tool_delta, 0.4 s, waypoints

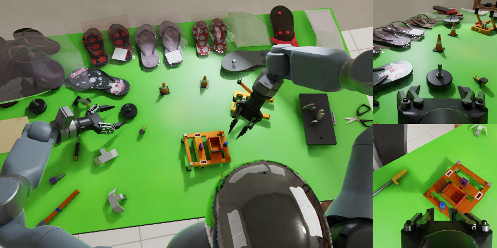R 157 1129 517, -41 80 -43, -80 -10 59, 28. L -240 1182 618, 69 51 52, 60 0 -80, 76. Camera 1206, 0 90 44, 100 0 0

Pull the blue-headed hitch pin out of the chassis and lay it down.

R499505537501502496501 L504501500499501500499
